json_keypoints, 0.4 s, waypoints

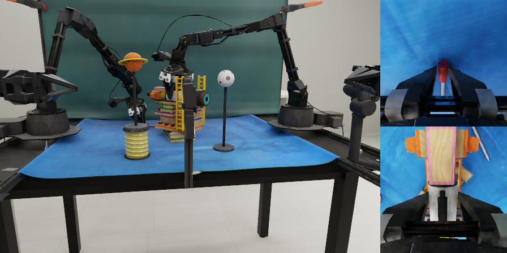R 48 19 163, 17 18 -97, 71 -70 0, 43. L 223 150 13, -4 -23 -97, 98 -20 1, 15. Camera -979 107 274, 96 -14 -22, -15 -99 0
{"right": {"points": [27.8, -2.3, 279.4, 25.7, 41.3, 163.3, 70.8, -2.9, 163.0]}, "left": {"points": [227.3, 178.4, 129.3, 239.9, 147.0, 12.8, 205.9, 153.9, 12.5]}}

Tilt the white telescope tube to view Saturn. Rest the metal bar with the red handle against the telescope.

{"right": {"points": [25.7, 0.5, 279.2, 36.8, 38.8, 163.1, 65.4, -4.9, 163.1]}, "left": {"points": [228.3, 179.9, 128.5, 235.7, 149.7, 12.0, 212.1, 154.4, 11.7]}}
